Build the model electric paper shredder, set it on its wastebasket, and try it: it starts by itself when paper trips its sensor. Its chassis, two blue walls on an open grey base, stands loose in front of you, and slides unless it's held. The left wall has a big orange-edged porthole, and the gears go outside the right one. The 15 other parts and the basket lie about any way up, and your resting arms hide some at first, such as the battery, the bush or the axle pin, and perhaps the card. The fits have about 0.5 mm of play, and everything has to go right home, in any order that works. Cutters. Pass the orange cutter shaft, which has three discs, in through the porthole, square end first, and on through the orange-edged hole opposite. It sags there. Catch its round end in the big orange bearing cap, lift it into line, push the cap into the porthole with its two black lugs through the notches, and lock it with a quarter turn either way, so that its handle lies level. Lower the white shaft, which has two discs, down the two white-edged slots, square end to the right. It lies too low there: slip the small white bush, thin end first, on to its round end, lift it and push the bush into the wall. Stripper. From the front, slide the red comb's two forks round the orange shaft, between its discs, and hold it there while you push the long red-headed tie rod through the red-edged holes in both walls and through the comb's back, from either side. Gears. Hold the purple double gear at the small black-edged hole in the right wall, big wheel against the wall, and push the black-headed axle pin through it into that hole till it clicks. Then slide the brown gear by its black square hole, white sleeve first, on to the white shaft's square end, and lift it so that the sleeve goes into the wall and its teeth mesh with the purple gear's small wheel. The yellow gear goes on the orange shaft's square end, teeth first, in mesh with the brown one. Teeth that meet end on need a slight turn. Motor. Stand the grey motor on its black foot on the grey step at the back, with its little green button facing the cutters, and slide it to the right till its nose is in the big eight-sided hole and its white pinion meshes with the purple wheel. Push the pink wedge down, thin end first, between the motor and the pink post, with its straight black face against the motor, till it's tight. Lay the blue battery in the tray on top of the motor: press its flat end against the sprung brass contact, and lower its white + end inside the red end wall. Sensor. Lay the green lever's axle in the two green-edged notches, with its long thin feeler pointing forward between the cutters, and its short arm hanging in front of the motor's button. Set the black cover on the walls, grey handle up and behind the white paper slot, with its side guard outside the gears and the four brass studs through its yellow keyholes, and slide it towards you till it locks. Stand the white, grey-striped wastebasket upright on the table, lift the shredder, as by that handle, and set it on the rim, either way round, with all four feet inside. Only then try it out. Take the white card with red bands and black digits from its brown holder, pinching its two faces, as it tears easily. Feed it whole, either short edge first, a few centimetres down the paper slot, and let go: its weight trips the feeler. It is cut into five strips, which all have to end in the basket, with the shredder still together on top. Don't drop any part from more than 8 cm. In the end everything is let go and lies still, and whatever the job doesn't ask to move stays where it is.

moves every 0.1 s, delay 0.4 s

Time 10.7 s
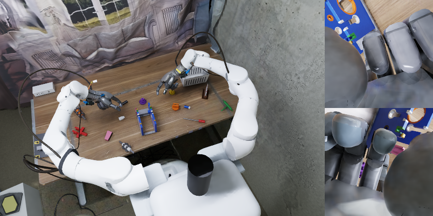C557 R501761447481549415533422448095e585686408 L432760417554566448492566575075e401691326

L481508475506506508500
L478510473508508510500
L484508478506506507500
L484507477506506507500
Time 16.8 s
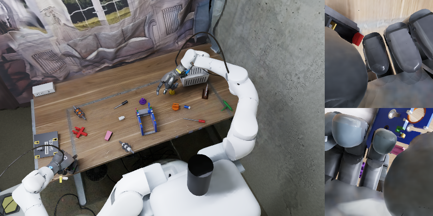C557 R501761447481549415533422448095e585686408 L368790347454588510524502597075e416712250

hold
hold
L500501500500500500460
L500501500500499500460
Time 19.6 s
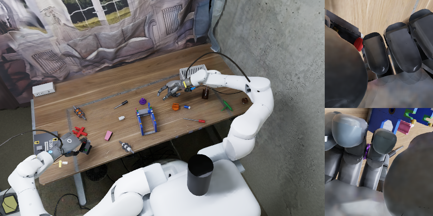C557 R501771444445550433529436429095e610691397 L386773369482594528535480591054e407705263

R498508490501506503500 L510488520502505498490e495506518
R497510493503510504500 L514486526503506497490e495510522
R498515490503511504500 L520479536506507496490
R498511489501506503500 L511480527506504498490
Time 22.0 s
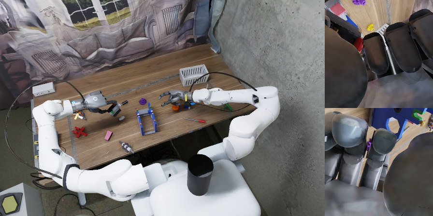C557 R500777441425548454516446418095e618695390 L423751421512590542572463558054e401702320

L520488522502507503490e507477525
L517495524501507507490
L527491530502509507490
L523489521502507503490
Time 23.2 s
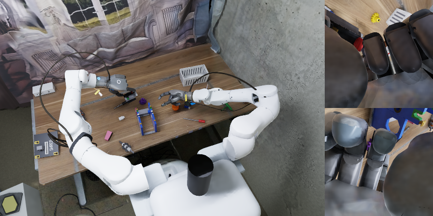C557 R500777441426548453516446418095e617694391 L447751445502591542593482533054e416688350

Re497495503 L522522495500504506490e502504501
L513519496500503506490
L510515497501502504490
L511512497501501503490
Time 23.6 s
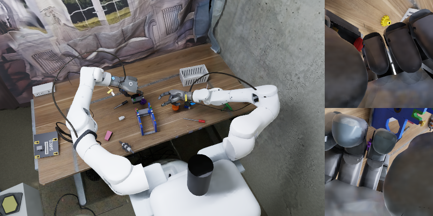C557 R500777441425548454516446418095e617694391 L459760447493590544596494526054e420689353

L508509497500501502490
L505504498
L503504500
L502506500
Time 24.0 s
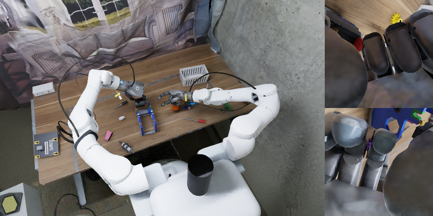C557 R500777441426548453517446418095e617693392 L463767445488589544597502523054e420691353

L502507501e500498500
L502507500e500498500
L499506501
L499502501
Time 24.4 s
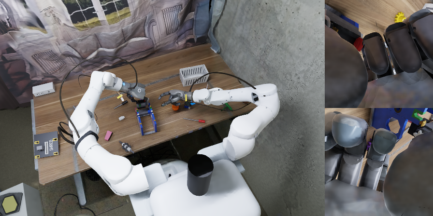C557 R500777441426548453516446418095e617693392 L463769445487589544597503523054e420692353

hold
L501498501
L501498501
L501498501
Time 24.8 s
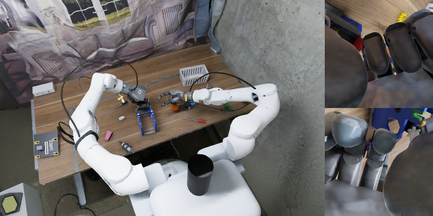C557 R500777441426548453516446418095e617693392 L464772445487589544597503523054e421692353

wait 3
L499499501500499499490
L497499500500498497490
L497500500
L497502499
hold
hold
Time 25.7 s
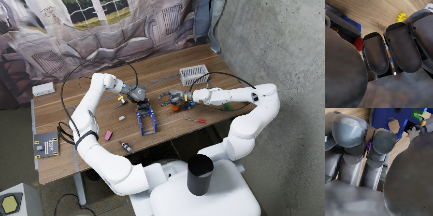C557 R500777441426548453516446418095e617693392 L464771445489589544597501523054e420693353

hold
L499503500
L499505500
L499507499
L501509498
L501508498
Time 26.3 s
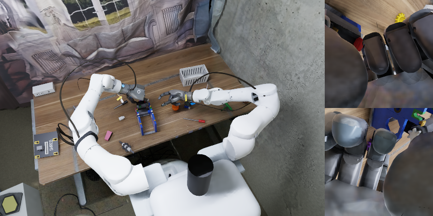C557 R500777441426548453516446418095e617693392 L463772445489589544597500524054e420693353

L500508499
L500509499
L500508499
L501509498
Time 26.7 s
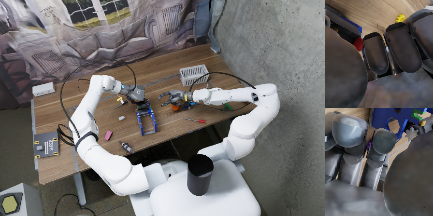C557 R500777441426548453516446418095e617693392 L463774445489589544597500525054e420694353

L501509499
L501508498
L500508498
L500508499
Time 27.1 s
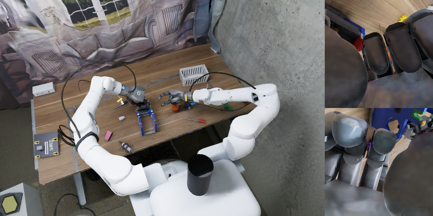C557 R500777441426548453516446418095e617693392 L463776445489589544597500525054e421695353

L500508499
L501508498
L501509498
L500508498
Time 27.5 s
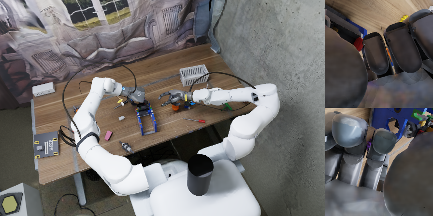C557 R500777441426548453516446418095e617693392 L463778445489589544597500525054e421696353

L500508498
L500509499
L501508499
L501505498
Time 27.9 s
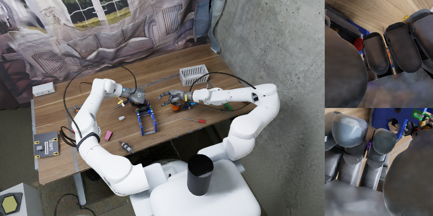C557 R500777441426548453516446418095e617693392 L463781445489589544597500525054e422697353

L501503499
L500502499
L500502499
L500502499
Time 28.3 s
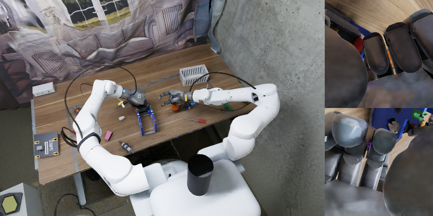C557 R500777441426548453516446418095e617693392 L463783445489589544597500525054e422698353

hold
hold
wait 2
L500500499501500500490
L500500499501500499490
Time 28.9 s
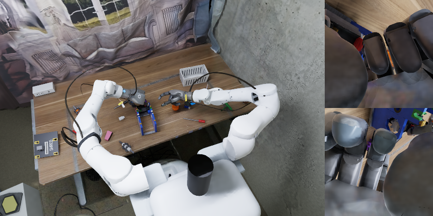C557 R500777441426548453516446418095e617693392 L463783445489589544597500524054e422698353

hold
hold
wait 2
L501501500
L502501500
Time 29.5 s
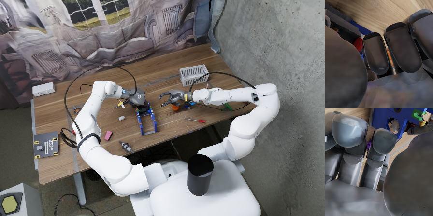C557 R500777441426548453516446418095e617693392 L463783445490589545597499524054e422698353

L504501501499500499490
L505501502497500498490
L500500500500500500490
L500500500500500500490
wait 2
L502500501
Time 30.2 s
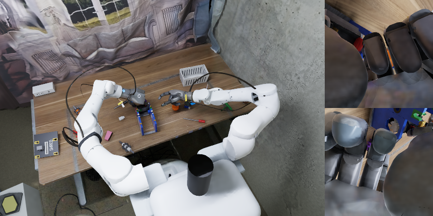C557 R500777441426548453516446418095e617693392 L463783445490590544597499525054e423698354

L504500501499501500490
L503500501
L503500501
L503500500
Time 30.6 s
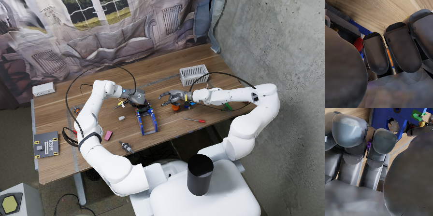C557 R500777441426548453516446418095e617693392 L463783445491590543597498525054e424698354

L503500500
L502500500
L502500500
L500500500
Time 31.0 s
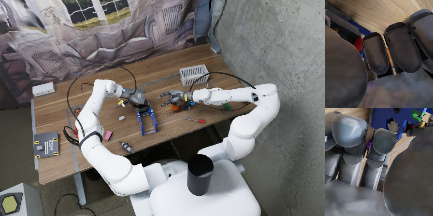C557 R500777441426548453516446418095e617693392 L464783445491590543597498525054e424698355

hold
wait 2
L499500499501500501490
L498500497
L497501496502499501490
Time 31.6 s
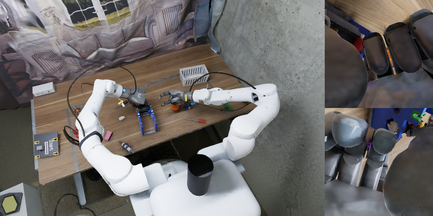C557 R500777441426548453516446418095e617693392 L464783445491590543597498524054e424698355

L495501497
L496501498
L496501499
L499501500
L501501501
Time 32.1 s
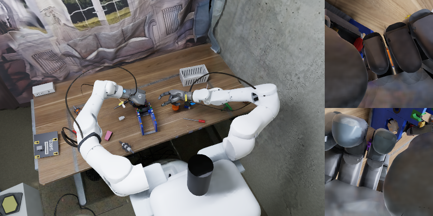C557 R500777441426548453516446418095e617693392 L464783444490589545597498524054e422698353

L502501502499500500490
L504501504497500500490
L503501503
L503500501
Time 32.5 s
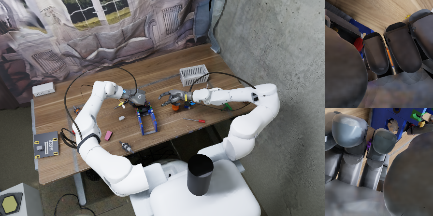C557 R500777441426548453516446418095e617693392 L464783444490589545597499525054e422698353

hold
hold
hold
hold
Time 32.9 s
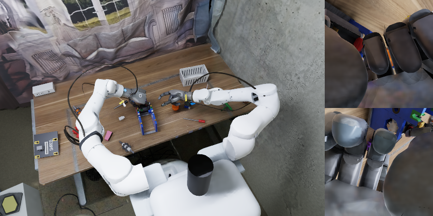C557 R500777441426548453516446418095e617693392 L465783445490590542597499525054e425698355

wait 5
L499500500500500500514
L499500500500500500511
L499500500500500500511
hold
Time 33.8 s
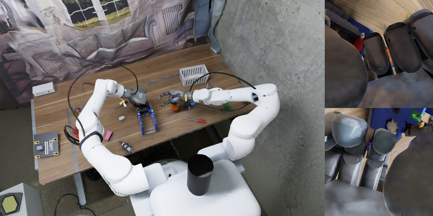C557 R500777441426548453516446418095e617693392 L465783445490590542597499525054e425698355

hold
hold
hold
hold
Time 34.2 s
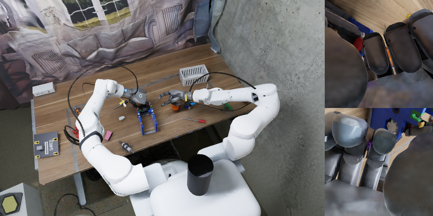C557 R500777441426548453516446418095e617693392 L465783445490590542597499525059e424698355

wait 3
L501500501501500498500
L503499501502500495500
L503500500502499494500
L504499501502499494500
L506499501501500496500
L507498502
L507498502
L508498502
